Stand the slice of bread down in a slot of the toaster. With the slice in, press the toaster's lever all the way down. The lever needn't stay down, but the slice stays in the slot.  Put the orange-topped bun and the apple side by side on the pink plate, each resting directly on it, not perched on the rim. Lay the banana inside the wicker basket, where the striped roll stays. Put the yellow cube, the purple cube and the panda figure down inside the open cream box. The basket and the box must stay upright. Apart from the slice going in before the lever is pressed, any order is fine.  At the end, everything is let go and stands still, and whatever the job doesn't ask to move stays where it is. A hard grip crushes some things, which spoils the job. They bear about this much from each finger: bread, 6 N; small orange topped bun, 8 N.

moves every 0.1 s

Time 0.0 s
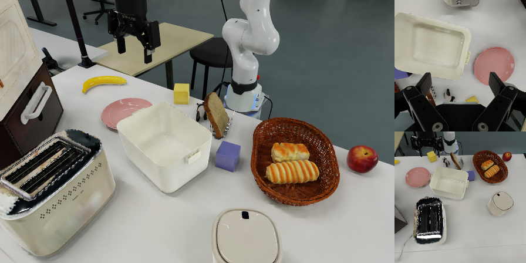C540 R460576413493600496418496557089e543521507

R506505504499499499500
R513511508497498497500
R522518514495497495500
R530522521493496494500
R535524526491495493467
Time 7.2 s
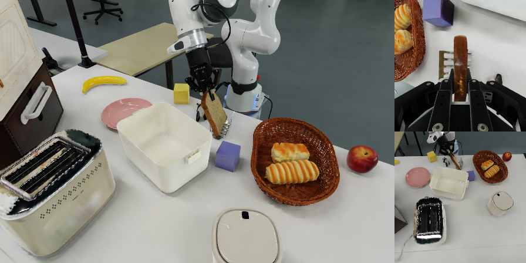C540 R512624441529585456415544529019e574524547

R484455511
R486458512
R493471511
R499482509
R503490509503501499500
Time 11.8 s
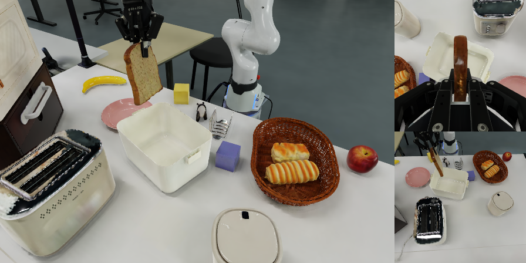C540 R464571409502589454411522539019e552518520

R466486453500502505500
R466486452500502505500
R466486452500502505500
R466486451500502505500
R466486451500503505500
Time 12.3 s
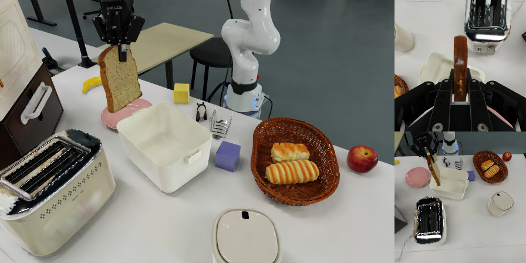C540 R453567395495589455410516541019e543520509

R466486451499503505500
R466486451499503506500
R466487451499502506500
R466487451499502505500
R465489450499502505500
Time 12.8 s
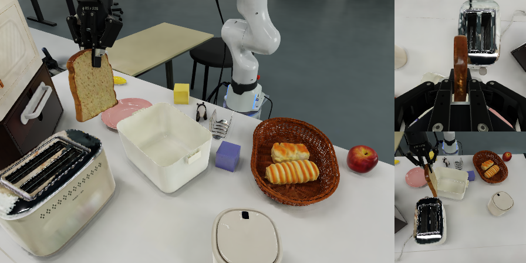C540 R443563381487588454411510544019e533525497

R465491450499502505500
R465495450499502505500
R466498451499502504500
R468505455500502504500
R472509461500502503500
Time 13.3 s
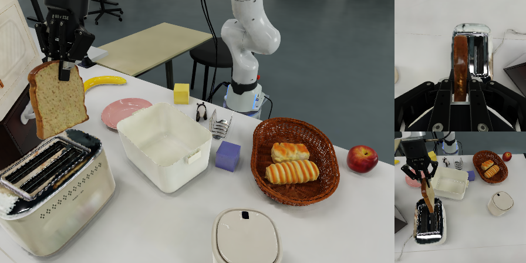C540 R432564365480586454412504546019e524535484

R476510468500502503500
R482511476
R486510483
R489509488500501502500
R491507491
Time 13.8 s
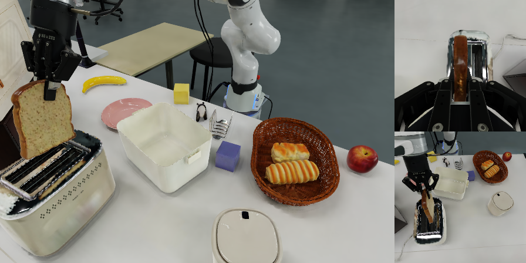C540 R427569359477586454412502547019e519542477

R493504493
R494503494
R494504494499502502500
R494506495499502502500
R495509495
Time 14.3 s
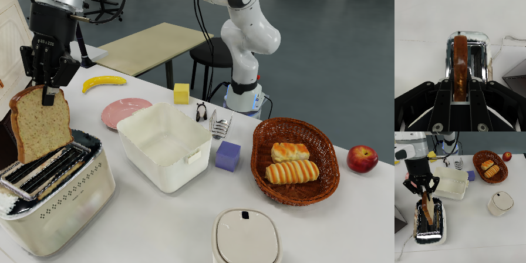C540 R426571357475586455412500548019e519543476

R496508497
R496505499
R496502500
R497501500
R497501499
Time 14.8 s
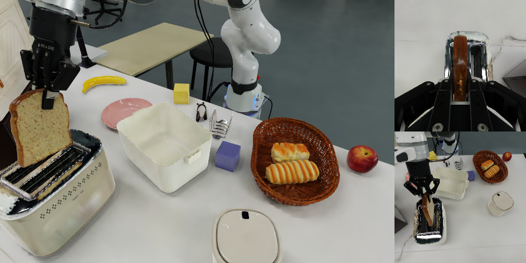C540 R425573357475585455413500549019e519543476

R498501499
hold
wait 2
R499503499
R498506498
R497513497502500499500
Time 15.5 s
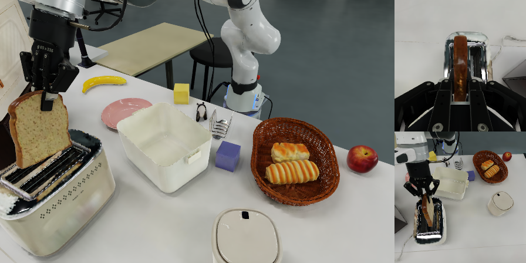C540 R425574356474585454413500549019e518544475

R497519496503500498500
R497527494504500498500
R496531493505500498500
R496536492505500498500
R495538492505500497500
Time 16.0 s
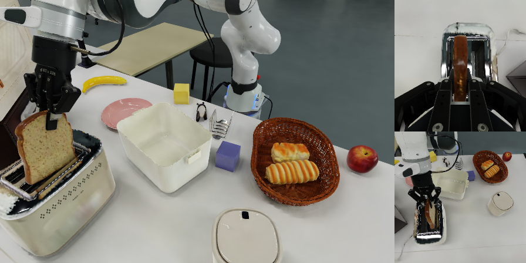C540 R424586355477588459413500549019e517548473

R496528494504500498500
R496524494503500498500
R497520495503500499500
R498517496
R498516496502499499500
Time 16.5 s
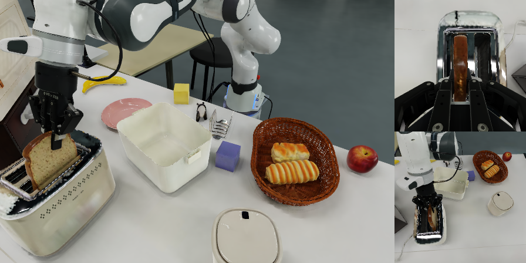C540 R423597353479590462413500549019e515552470

R497513496
R497511496
R497506497501500500500
R497505497
R497504497
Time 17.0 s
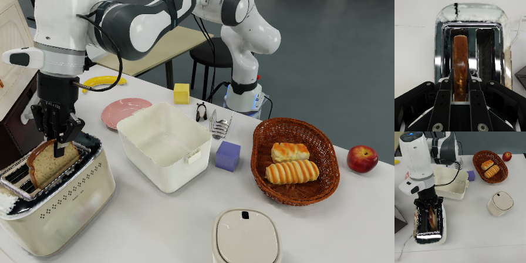C540 R423601353479591464413500549019e514554469

R497504497
R497505497
R497506497
R498504497500500500521
R498502498500500500521
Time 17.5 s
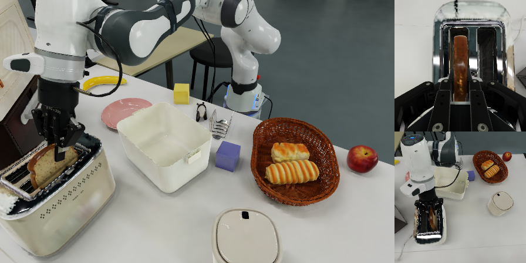C540 R423604353479591464413500549027e514555468

R499499498500500500520
R499498498500500500507
R499498498
R498498498
R498498499
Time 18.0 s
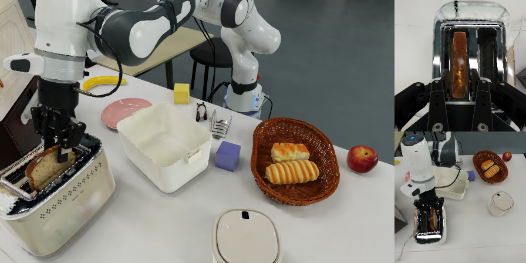C540 R423604352479591464413500549040e514555468

hold
hold
hold
hold
R502500502
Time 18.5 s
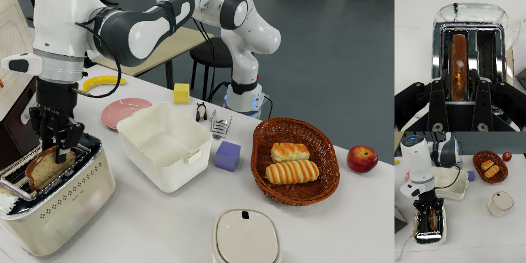C540 R422604352479591464413500549040e513556467

R502500502
hold
hold
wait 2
R505481509
R509462517
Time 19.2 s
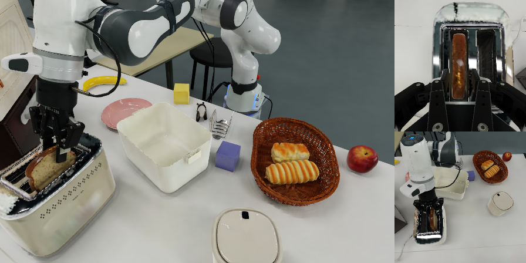C540 R422603352479591464413500549040e514555468

R514446530
R518438541501499499500
R520448548501499498460
R521463552502499498460
R519484555502498498462
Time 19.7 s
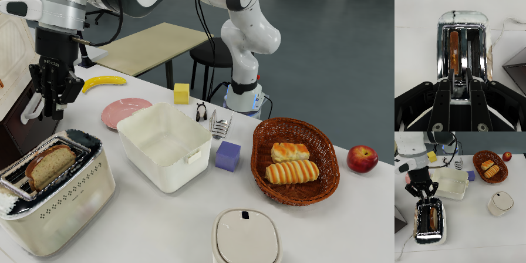C540 R425582364478591464414500551014e519543476

R519499557502497498478
R517514557502497499494
R515522554500497499500
R514531548500497500500
R514538542499496500500
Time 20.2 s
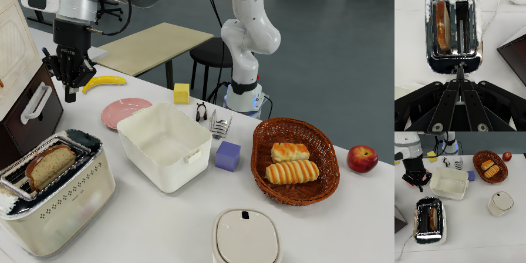C540 R427586381480592468414499552000e525533487

R512543533498496500500
R511547526498496500500
R509546519498497500500
R508542513498497501500
R507534509497497501500
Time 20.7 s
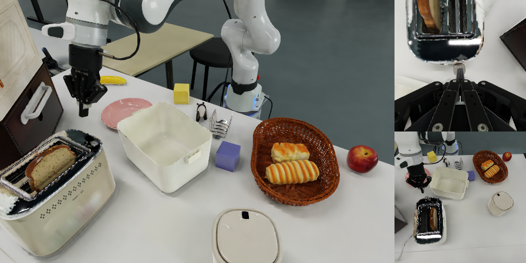C540 R428603388481593469414500551000e527530490

R506526506497497501500
R505521503497497501500
R504517502497497501500
R503515501497497501500
R502512500497497501500
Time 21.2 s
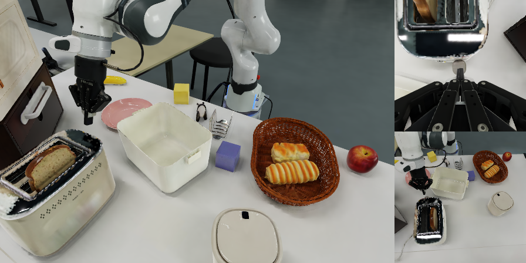C540 R428609389481593469414500551000e527530490

R501512499497497501500
R501512499497497501500
R501513499498497501500
R500514498498497501500
R500511498497497502500
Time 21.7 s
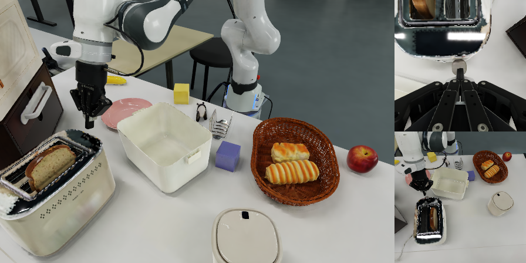C540 R428612389482593469414500551000e526531490

R501508498497498502500
R502506499497498501500
R503504499497498501500
R503503499497497501500
R503503500497497501500
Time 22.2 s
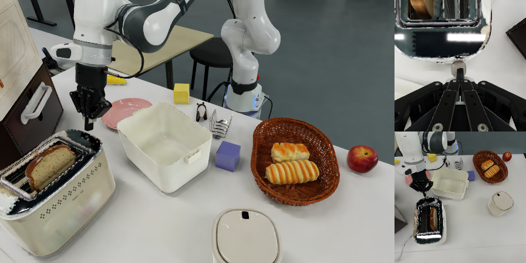C540 R428614388481593468414500550000e526531489

R503503500498498501500
R503502501
R503499502
R503498502
R502497502
